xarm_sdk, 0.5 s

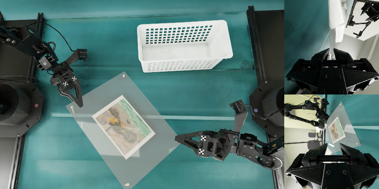R -108 -96 149, 23 87 -43, 10 -46 -88, 42. L 11 224 61, -74 -55 -38, -13 -44 89, 11. Camera -137 11 692, 27 1 -96, 0 -100 -1
right.set_servo_cartesian([-108.0, -96.1, 148.8, -116.1, -11.0, -9.4])
right.set_gripper_position(636)
left.set_servo_cartesian([11.3, 224.0, 60.9, 113.4, 14.7, -46.9])
left.set_gripper_position(173)

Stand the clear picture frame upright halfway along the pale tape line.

right.set_servo_cartesian([-169.9, -78.1, 123.6, -114.0, -1.4, -18.5])
right.set_gripper_position(717)
left.set_servo_cartesian([-11.1, 213.5, 59.5, 113.8, 15.5, -39.9])
left.set_gripper_position(0)
